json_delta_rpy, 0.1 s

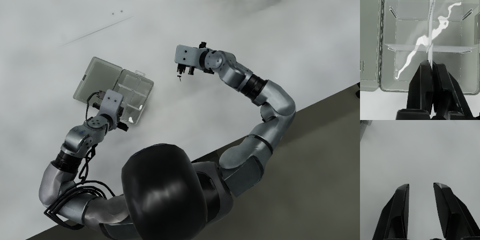R 361 -158 109, 59 43 -69, 77 -55 32, 24. L 291 87 62, 37 -39 -84, -73 -68 0, 1. Camera 94 -35 846, 11 -5 -99, -39 -92 0

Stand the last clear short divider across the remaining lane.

{"right": {"grip": 0.29}, "left": {"position": {"x": 0.2, "y": -0.2, "z": -1.6}, "grip": 0.00}}
